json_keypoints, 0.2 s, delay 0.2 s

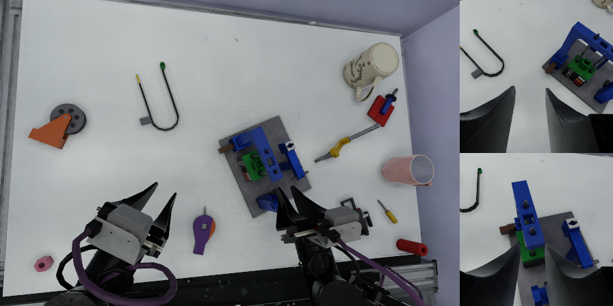R 279 -34 211, 96 15 -23, 16 -99 0, 26. L 285 204 249, 85 -48 -20, -45 -87 19, 32. Camera 297 199 700, 12 -23 -97, -2 -97 23
{"right": {"points": [163.6, -52.5, 238.2, 275.4, -11.7, 210.5, 282.5, -57.1, 210.6]}, "left": {"points": [183.0, 261.6, 272.8, 273.6, 180.8, 253.8, 297.1, 226.5, 243.9]}}

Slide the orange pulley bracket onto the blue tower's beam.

{"right": {"points": [156.5, -92.2, 279.7, 257.7, -31.5, 247.8, 272.9, -75.7, 246.1]}, "left": {"points": [213.5, 282.9, 274.1, 296.6, 188.1, 241.1, 336.0, 281.2, 229.7]}}
